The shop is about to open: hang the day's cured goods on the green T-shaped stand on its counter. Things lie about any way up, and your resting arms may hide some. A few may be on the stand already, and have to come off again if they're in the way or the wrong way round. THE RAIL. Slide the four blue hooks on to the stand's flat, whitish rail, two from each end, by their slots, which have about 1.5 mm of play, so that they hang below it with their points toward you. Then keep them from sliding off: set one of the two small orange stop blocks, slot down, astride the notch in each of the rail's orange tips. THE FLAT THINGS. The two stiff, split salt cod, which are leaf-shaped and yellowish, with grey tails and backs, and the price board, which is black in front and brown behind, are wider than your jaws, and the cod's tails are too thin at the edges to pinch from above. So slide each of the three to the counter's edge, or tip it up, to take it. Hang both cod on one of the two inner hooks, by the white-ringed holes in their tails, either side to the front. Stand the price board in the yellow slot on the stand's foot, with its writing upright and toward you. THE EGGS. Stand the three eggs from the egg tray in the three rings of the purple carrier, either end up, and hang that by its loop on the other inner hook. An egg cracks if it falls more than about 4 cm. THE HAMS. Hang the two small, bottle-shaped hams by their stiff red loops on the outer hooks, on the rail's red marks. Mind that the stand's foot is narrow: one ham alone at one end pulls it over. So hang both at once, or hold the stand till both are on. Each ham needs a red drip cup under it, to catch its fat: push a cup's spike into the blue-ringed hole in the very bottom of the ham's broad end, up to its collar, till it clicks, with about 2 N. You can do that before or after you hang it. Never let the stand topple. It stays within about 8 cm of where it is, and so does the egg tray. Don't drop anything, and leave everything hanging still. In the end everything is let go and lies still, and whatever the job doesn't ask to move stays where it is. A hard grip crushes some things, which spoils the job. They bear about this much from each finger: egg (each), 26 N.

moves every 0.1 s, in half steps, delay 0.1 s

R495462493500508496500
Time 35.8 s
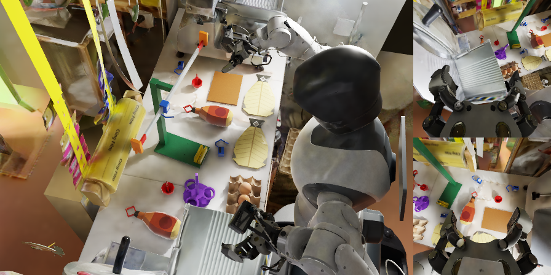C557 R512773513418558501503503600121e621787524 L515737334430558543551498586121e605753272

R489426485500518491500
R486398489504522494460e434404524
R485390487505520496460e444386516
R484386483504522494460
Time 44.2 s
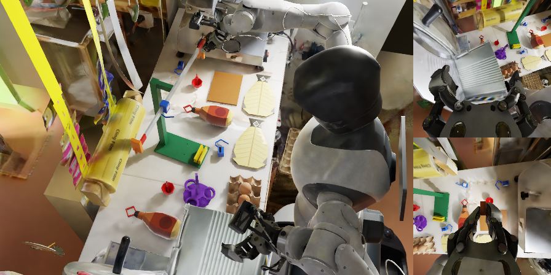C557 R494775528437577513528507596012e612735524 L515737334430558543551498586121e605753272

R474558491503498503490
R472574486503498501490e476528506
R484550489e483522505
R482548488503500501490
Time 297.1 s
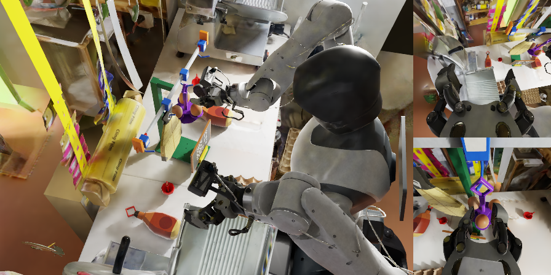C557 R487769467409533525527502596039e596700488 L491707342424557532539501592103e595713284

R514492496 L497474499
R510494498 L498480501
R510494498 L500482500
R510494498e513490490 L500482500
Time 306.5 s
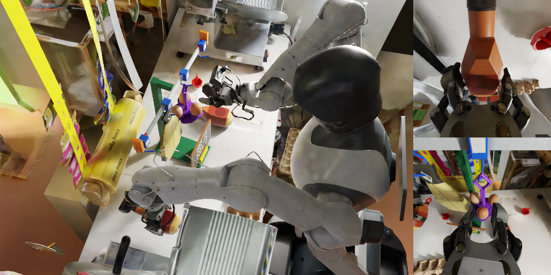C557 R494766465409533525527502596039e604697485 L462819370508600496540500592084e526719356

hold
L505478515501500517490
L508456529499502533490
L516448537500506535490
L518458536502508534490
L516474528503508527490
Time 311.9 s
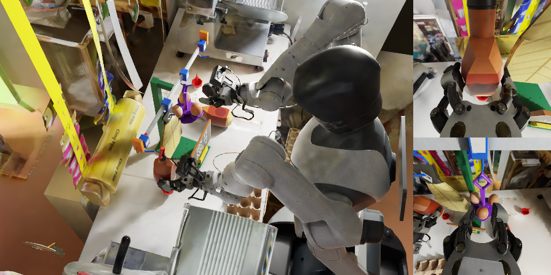C557 R494766465409533525527502596039e604697485 L460797407404508528528500596084e533716369

L500508500
L500510500
L500510500
L500510500
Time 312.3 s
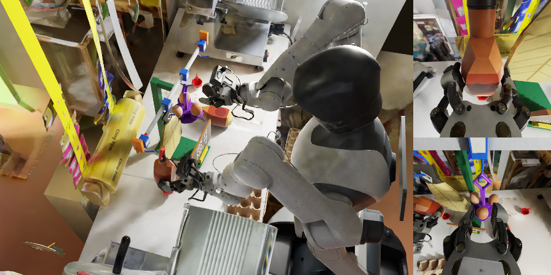C557 R494766465409533525527502596039e604697485 L460798407404508528528500596084e532717370

L500508500
L500508500
L500508500
L500510500
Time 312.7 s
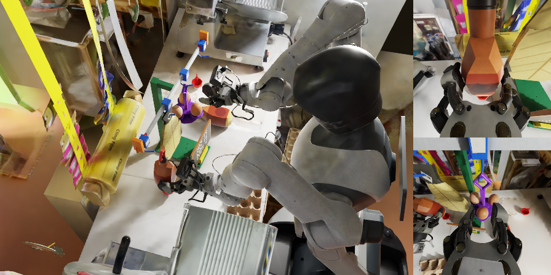C557 R494766465409533525527502596039e604697485 L460800407404508528528500596084e531719370

L500510500
L500510500
L500508500e489512494
L500508500e489512494
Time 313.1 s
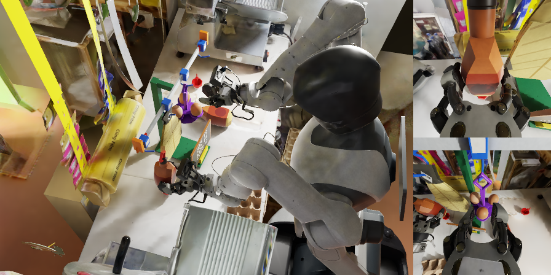C557 R494766465409533525527502596039e604697485 L460802407404507528528500596084e530721371

L499510498
L500510500
L499510498
L499510498
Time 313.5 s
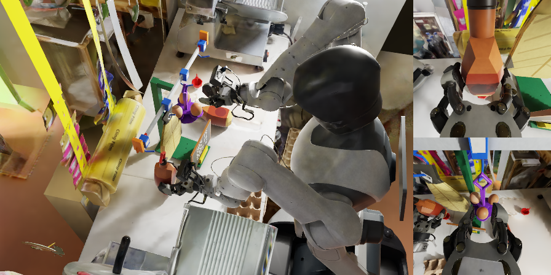C557 R494766465409533525527502596039e604697485 L460804407404507528528500596084e529722370

L502512499
L502516499
L504516498
L506516498
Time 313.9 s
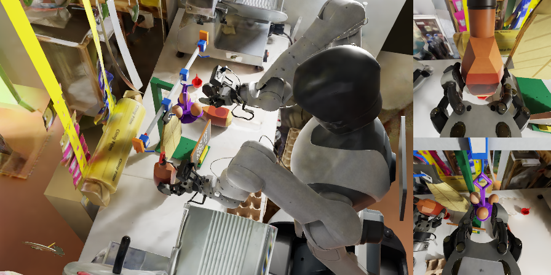C557 R494766465409533525527502596039e604697485 L459804408404505528528500596084e528723370

L506516498
L506516498
L506516498
L506516498
L506516498
L506516498
L506500498
L507484497
L506468498
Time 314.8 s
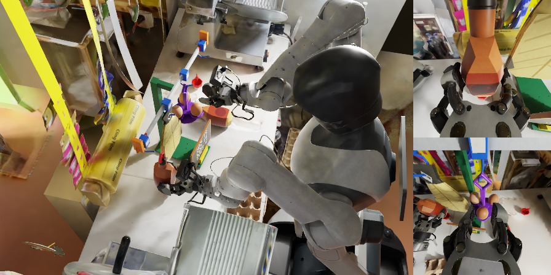C557 R494766465409533525527502596039e604697485 L460804408404507528528500596084e529722370

L499456498
L499456498
L502456499
L502472499
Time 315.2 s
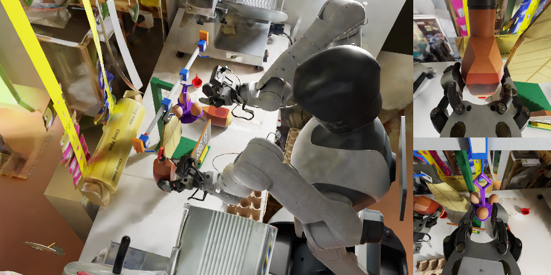C557 R494766465409533525527502596039e604697485 L460796407404508528528500596084e532716368

L502488499
hold
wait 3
L511476480501496502490
L523454462502494504490
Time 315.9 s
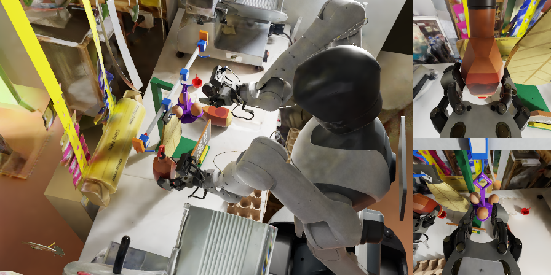C557 R494766465409533525527502596039e604697485 L461793407404507527527500596084e534712366

L507436460502494504490
L488432464
L488454477e534466487
L495482489e518488507
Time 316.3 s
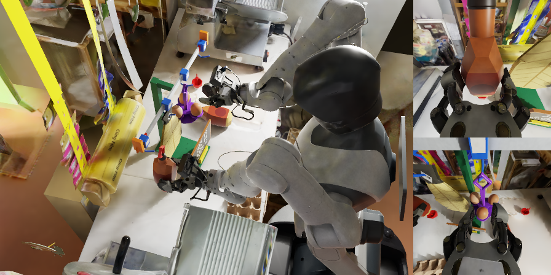C557 R494766465409533525527502596039e604697485 L461781399403506524524499597084e540704361

hold
hold
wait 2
R515526509494500487500
R530550518488500472500
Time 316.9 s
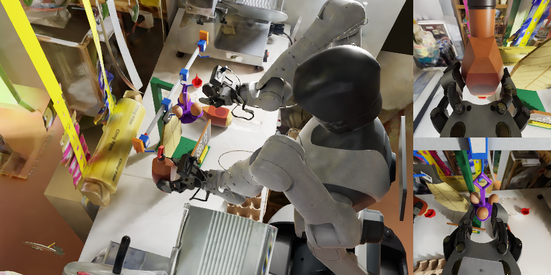C557 R495767465410535524527502596039e604697486 L461781399403506524524500597084e542703361

R525538517489500481500
R524536520489500481500
R533554525487498471500
R520532522490500482500
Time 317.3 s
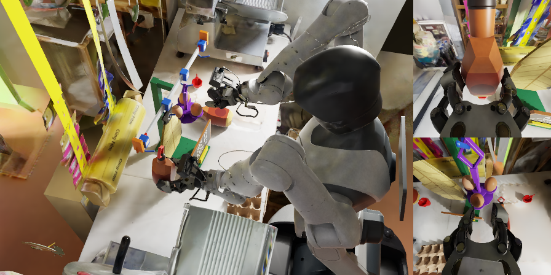C557 R501777468418553520526505596039e608698490 L461781399403506524524500597084e542703361

R517528523490500482540
R525546526487498471540
R517530525492502482540e507514525
R514530527493500483532e503516527
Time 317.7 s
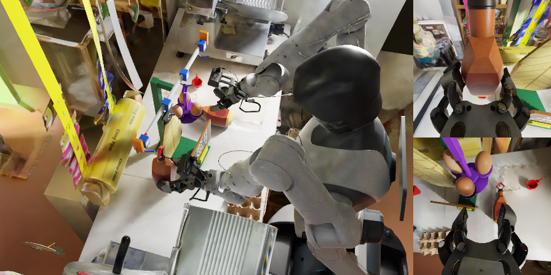C557 R506785473428568515527508596083e611700495 L461781399403506524524500597084e542703361

R522550525487498471520
R513534525491502480508
R509534526494500481500
R515552530490498472500
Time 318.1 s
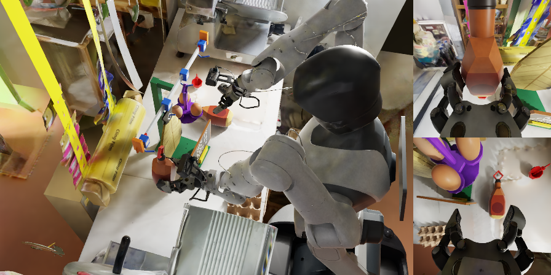C557 R509794477441580508526510596103e609702498 L461781399403506524524500597084e542703361

R510538528494502481500
R508540527493502479500e474516516
R510552528490500472500e461522517
R504538524494502481500
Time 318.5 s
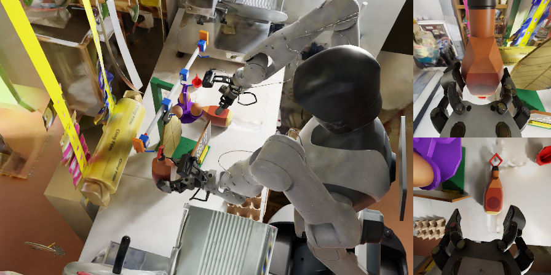C557 R512802481454589503527510596103e606704499 L461781399403506524524500597084e542703361

R502534521495502483500
R502536519493500479500
R501538522495502478500
R500526515498500486500
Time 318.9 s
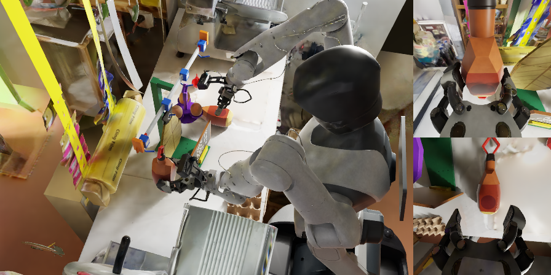C557 R513810486469595498530511595103e598707500 L461781399403506524524500597084e542703361

R498522512497500488500
R498520510497500488500
R496518511498500490500
R497514508499498492500e481514506
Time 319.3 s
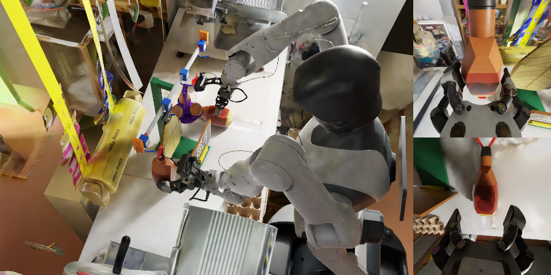C557 R512814487476597496530511595103e593709500 L461781399403506524524500597084e542703361

R499512507499498492500
R497512503497500493500
R495512504497500493500
R494510502497498493500
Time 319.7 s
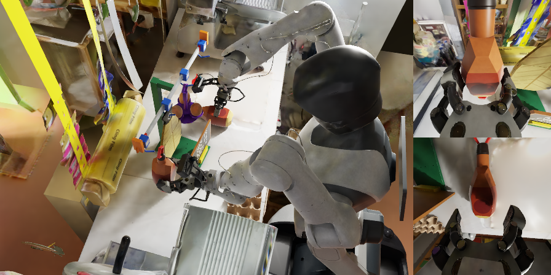C557 R512816489482598495530511595103e590711501 L461781399403506524524500597084e542703361

R496506502
hold
hold
hold
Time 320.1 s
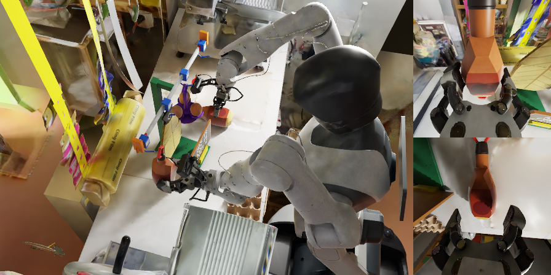C557 R512817489485599493530511595103e587713501 L461781399403506524524500597084e542703361

R495522498
R491544495
R495554493
R495554493500500500500
R496542495
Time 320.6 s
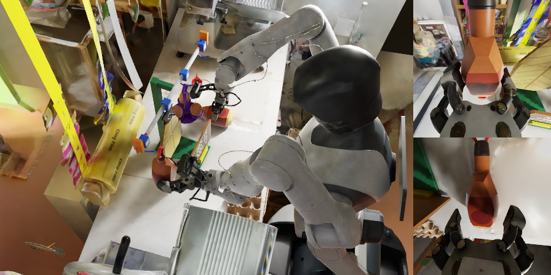C557 R510825488484599494530511595103e584716501 L461781399403506524524500597084e542703361

R498532494e488522512
R497516497498500501460e496514511
R499506498498500501460
R500500500500500500464
